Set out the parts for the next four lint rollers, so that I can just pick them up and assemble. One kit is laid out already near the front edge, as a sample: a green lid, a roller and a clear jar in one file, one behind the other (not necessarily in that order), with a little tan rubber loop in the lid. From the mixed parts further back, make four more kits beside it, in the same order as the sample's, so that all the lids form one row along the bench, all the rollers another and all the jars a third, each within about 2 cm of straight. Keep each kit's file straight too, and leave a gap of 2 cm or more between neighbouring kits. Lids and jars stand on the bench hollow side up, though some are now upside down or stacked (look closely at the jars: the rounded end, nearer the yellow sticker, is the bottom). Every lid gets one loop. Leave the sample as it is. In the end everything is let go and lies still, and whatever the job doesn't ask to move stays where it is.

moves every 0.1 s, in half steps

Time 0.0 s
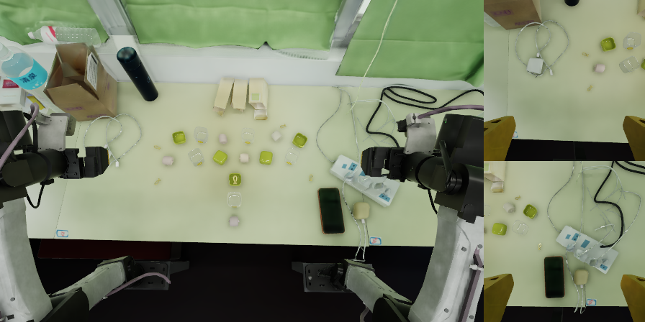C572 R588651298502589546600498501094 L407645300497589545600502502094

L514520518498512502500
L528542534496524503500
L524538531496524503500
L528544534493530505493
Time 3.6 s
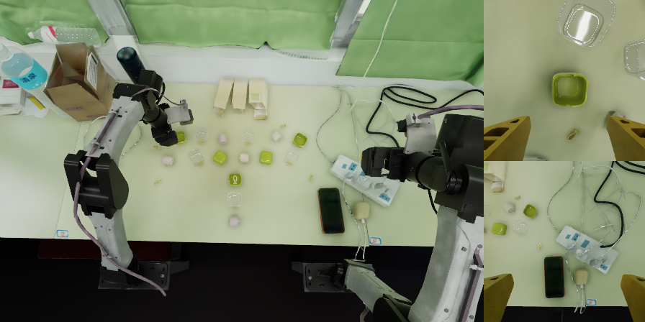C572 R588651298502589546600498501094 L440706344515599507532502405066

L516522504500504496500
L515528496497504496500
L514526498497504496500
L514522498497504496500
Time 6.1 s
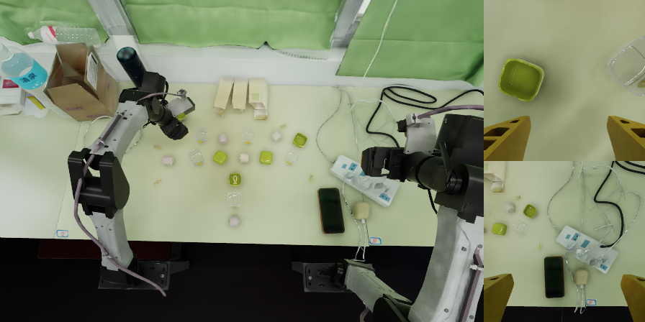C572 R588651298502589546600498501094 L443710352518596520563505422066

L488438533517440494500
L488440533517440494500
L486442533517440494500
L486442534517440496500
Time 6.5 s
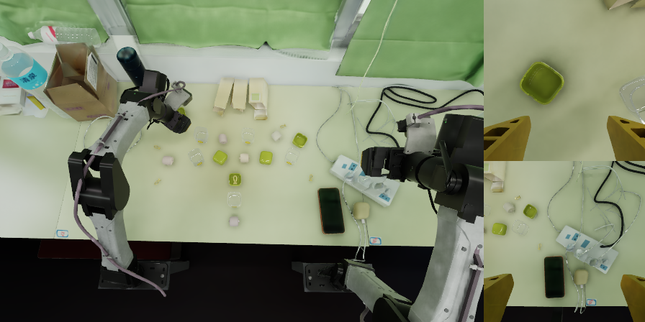C572 R588651298502589546600498501094 L443709358515594530582505443066

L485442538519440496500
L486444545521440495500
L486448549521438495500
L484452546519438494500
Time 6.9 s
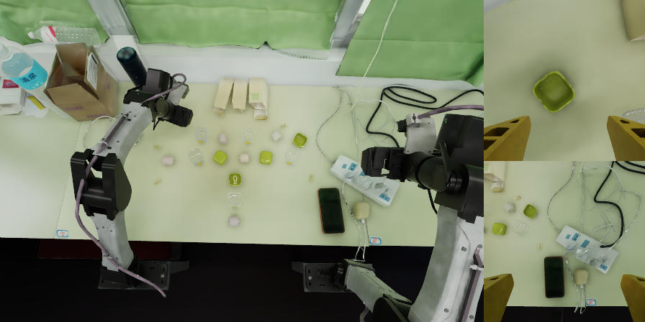C572 R588651298502589546600498501094 L444707362510592537594504465066

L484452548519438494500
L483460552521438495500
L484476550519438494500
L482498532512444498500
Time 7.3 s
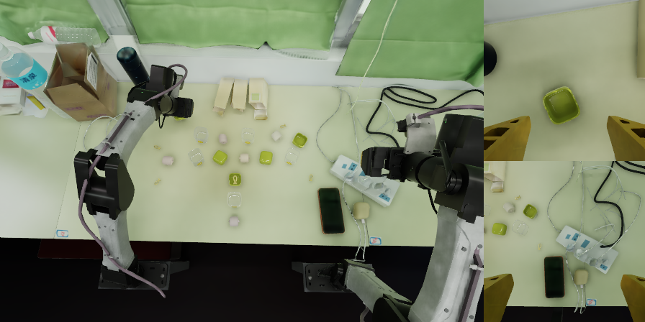C572 R588651298502589546600498501094 L444705368503589545599502490066

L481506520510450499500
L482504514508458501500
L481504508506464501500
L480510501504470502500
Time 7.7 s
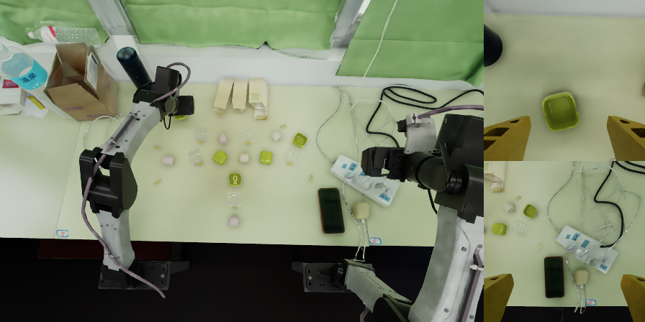C572 R588651298502589546600498501094 L444706370498588547600500506066

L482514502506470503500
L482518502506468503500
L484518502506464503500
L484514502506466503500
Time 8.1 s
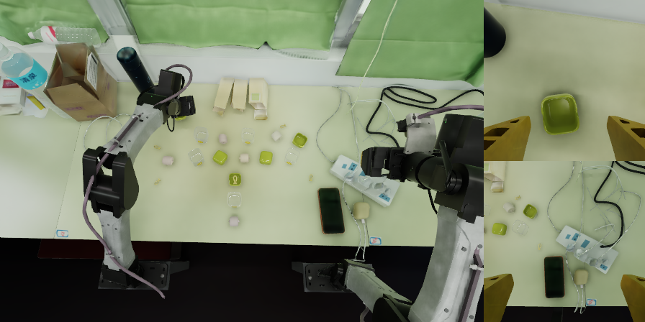C572 R588651298502589546600498501094 L444709370494588548599498516066

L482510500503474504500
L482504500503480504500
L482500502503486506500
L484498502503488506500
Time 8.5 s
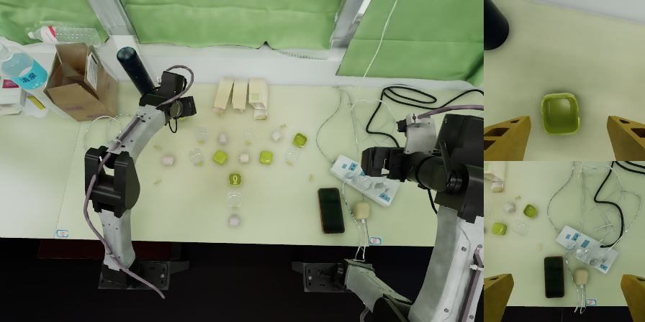C572 R588651298502589546600498501094 L443710370491587548598498522066

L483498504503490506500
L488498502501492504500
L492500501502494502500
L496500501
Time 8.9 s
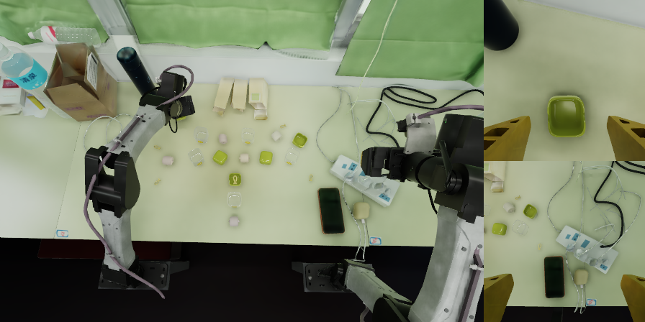C572 R588651298502589546600498501094 L442710370487587548597499526066

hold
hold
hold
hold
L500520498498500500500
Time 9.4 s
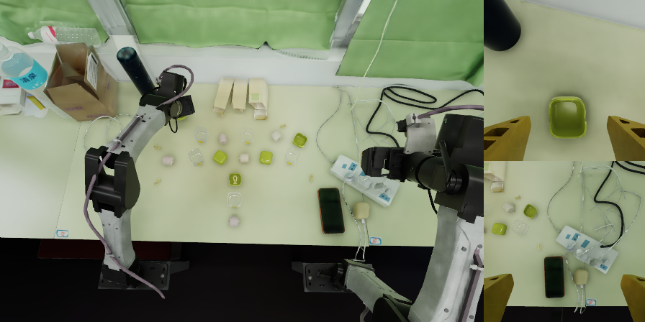C572 R588651298502589546600498501094 L442710370487586549596500527066

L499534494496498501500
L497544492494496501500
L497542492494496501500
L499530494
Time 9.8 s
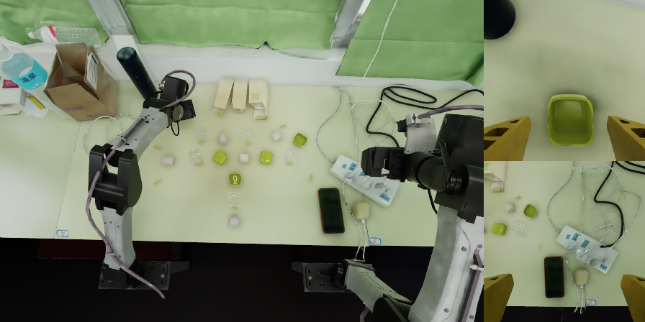C572 R588651298502589546600498501094 L441716369486588546596501528066

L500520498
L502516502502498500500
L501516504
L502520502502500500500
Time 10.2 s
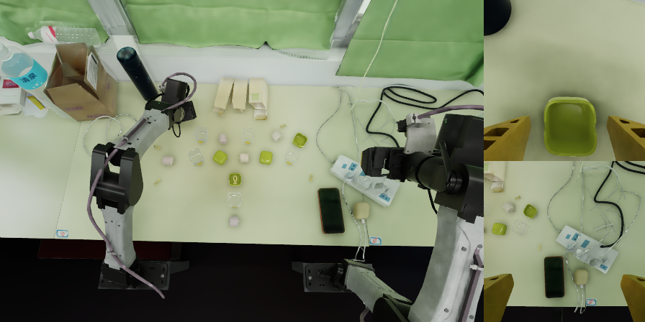C572 R588651298502589546600498501094 L441719370485587547596500529066

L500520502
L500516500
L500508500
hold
